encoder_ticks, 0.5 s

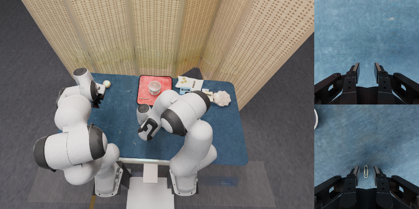R joints 24 11 14 -156 -14 167 127, 294 12 29, 1 0 -100, -87 49 -1, 27. L joints 22 -22 -12 -151 -6 129 64, 392 324 232, 0 -1 -100, -100 6 0, 28. Camera -196 -44 1231, 51 -2 -86, -1 -100 2
2321,2177,2212,269,1886,3953,3489,27,2299,1802,1917,333,1983,3519,2772,28

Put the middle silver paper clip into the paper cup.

2342,2212,2189,293,1869,3958,3501,27,2299,1804,1917,335,1983,3519,2772,28
